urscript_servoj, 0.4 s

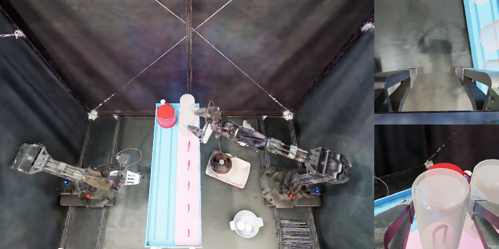R joints -24 -11 17 1 5 -2, 209 -1 393, 40 89 -21, 91 -41 1, 56. L joints -13 -31 66 36 50 -117, 44 273 83, 36 -28 -89, -17 -96 23, 62. Camera -208 -7 1213, 43 2 -90, 1 -100 -1
servoj([-0.4194, -0.1871, 0.2958, 0.0234, 0.0923, -0.0297]) # right
rq_move(26) # right
servoj([-0.2294, -0.5471, 1.1530, 0.6240, 0.8734, -2.0404]) # left
rq_move(2) # left

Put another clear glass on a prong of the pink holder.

servoj([-0.4229, -0.1891, 0.3335, 0.0818, 0.0564, -0.0879]) # right
rq_move(89) # right
